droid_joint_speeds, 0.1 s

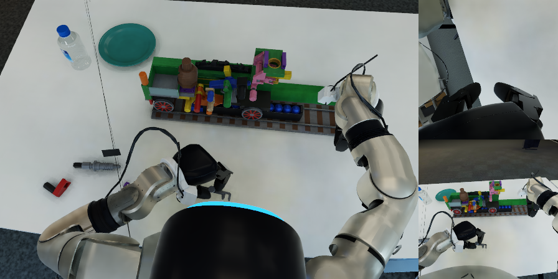R joints -73 -46 78 37 -19 33 76, 309 -236 107, -70 7 -71, 68 -20 -70, 21, tips -15 65 132, -15 94 129, -51 38 63. L joints -4 45 -42 -41 38 17 -21, 187 30 66, -16 -32 -93, 60 -79 17, 12, tips 3 70 124, 4 89 130, 43 37 57. Camera -4 10 699, 44 6 -90, 14 -99 0

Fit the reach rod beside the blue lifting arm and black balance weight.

[0.00, 0.00, 0.00, 0.00, 0.00, 0.00, 0.00, 0.71, 0.000, 0.000, 0.000, 0.000, 0.000, 0.000, 0.000, 0.000, 0.000, -0.16, -0.09, -0.02, 0.02, 0.47, -0.01, 0.30, 1.00, 0.000, 0.000, 0.000, 0.000, 0.000, 0.000, 0.000, 0.000, 0.000]
